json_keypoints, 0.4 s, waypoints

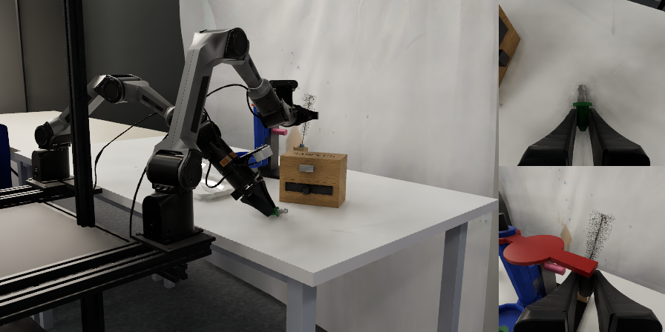R 529 -102 196, 85 51 -12, 52 -85 2, 17. L 256 -291 18, 36 -60 -71, -86 -51 -1, 14. Camera -523 -1103 349, 65 73 -20, 75 -66 0
{"right": {"points": [426.9, -164.0, 211.0, 519.2, -86.6, 196.1, 538.3, -117.9, 196.7]}, "left": {"points": [212.5, -218.7, 103.1, 241.6, -299.7, 17.7, 270.9, -282.3, 18.0]}}

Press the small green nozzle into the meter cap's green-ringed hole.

{"right": {"points": [426.9, -164.0, 211.1, 523.5, -93.7, 196.5, 533.9, -110.8, 196.8]}, "left": {"points": [205.2, -200.1, 129.3, 239.6, -274.7, 41.3, 256.7, -264.4, 41.5]}}
